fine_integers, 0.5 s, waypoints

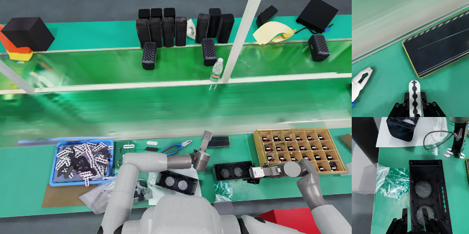R 215 -353 133, 1 58 -81, 100 2 3, 25. L 383 -153 13, 39 -17 -91, -40 -92 0, 19. Camera 79 15 1177, 43 -2 -90, -5 -100 0
21541,-35290,13269,-18411,-19074,-6262,2495,38340,-15315,1278,29200,-6072,6511,1939

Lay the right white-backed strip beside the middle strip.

21520,-35295,13250,-18404,-19079,-6239,2626,38286,-15364,4266,29192,-6080,6516,1322
